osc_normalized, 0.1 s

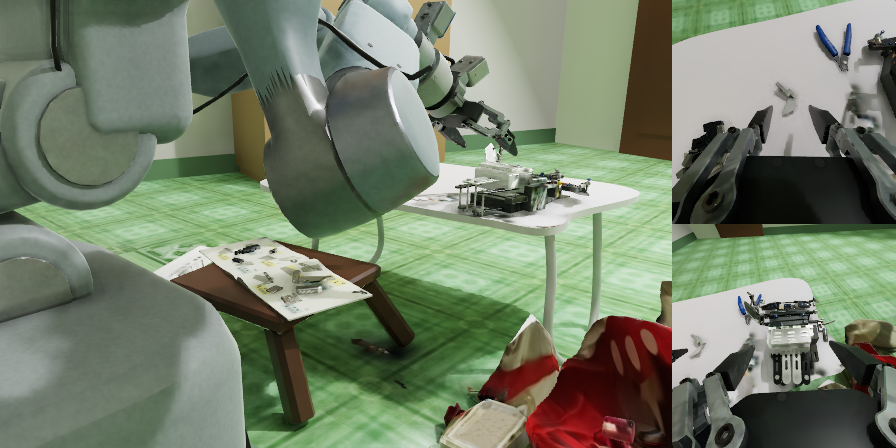R 509 -221 98, 77 -16 -62, -20 -98 0, 101. L 572 5 55, 65 -13 -75, -19 -98 0, 50. Camera -288 -665 232, 68 68 -28, 70 -71 -1

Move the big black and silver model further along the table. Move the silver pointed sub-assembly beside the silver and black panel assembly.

[0.053, -0.013, -0.037, 0.000, 0.000, 0.000, -1.00, 0.034, -0.005, -0.050, 0.004, -0.001, -0.056, 0.10]
